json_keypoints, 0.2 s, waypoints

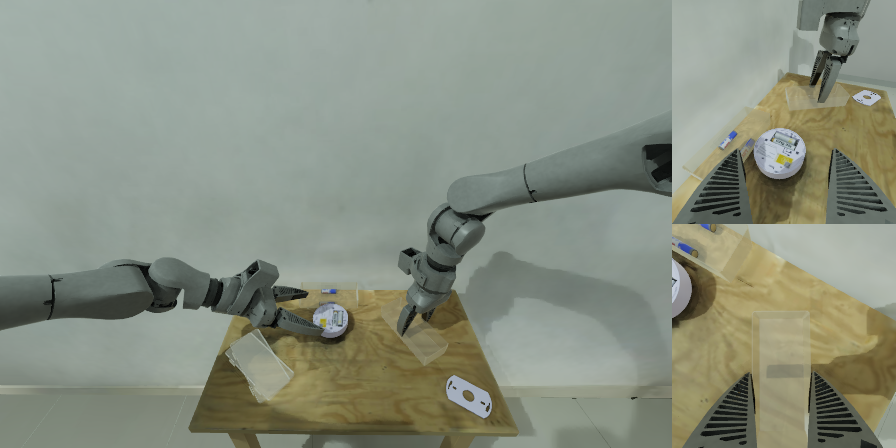R 512 -169 45, 11 6 -99, 48 -87 0, 75. L 509 99 101, 30 -74 -60, -93 -37 0, 114. Base. Camera 46 27 658, 84 1 -54, 0 -100 -1
{"right": {"points": [498.7, -176.8, 164.0, 489.1, -127.8, 45.1, 534.9, -210.5, 44.9]}, "left": {"points": [473.4, 188.1, 173.2, 447.0, 74.1, 101.3, 571.0, 124.2, 100.7]}, "base": [0.0, 0.0, 0.000]}

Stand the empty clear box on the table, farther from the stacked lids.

{"right": {"points": [498.8, -176.7, 163.8, 489.5, -128.3, 44.9, 534.7, -210.0, 44.8]}, "left": {"points": [473.6, 188.0, 173.2, 446.8, 73.9, 101.1, 571.7, 124.3, 100.7]}}
